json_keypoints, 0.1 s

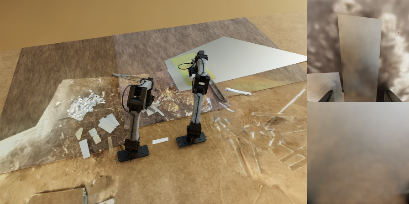R 519 -422 67, 28 -5 -96, -13 -99 1, 78. L 337 29 15, -7 4 -100, 63 -78 -8, 40. Camera -450 184 1130, 58 -15 -80, -24 -97 0
{"right": {"points": [485.6, -416.1, 182.5, 525.5, -373.1, 66.8, 512.9, -470.6, 68.0]}, "left": {"points": [345.1, 23.7, 134.8, 355.8, 5.8, 13.0, 318.5, 52.1, 17.5]}}

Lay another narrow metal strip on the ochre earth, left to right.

{"right": {"points": [491.7, -417.5, 144.4, 528.0, -375.1, 28.5, 516.2, -467.0, 28.2]}, "left": {"points": [346.4, 25.9, 128.8, 357.1, 10.4, 6.5, 319.3, 57.2, 12.2]}}
